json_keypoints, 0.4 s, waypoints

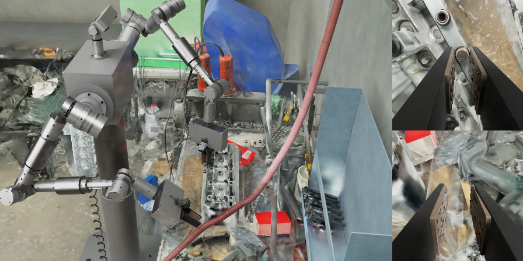R 372 -437 157, 78 2 -62, 0 -100 -2, 19. L 377 -113 165, -4 -9 -100, -89 45 -1, 12. Camera 487 -1560 1301, -9 82 -56, 99 10 0
{"right": {"points": [277.5, -439.5, 231.1, 371.5, -417.9, 157.0, 371.6, -456.9, 156.1]}, "left": {"points": [381.6, -102.4, 283.9, 363.1, -106.2, 164.4, 391.3, -120.5, 164.6]}}

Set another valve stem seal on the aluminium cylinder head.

{"right": {"points": [277.3, -439.6, 230.9, 371.3, -417.8, 156.9, 371.4, -457.2, 156.0]}, "left": {"points": [381.1, -102.1, 275.1, 365.1, -107.0, 155.6, 388.0, -118.5, 155.7]}}
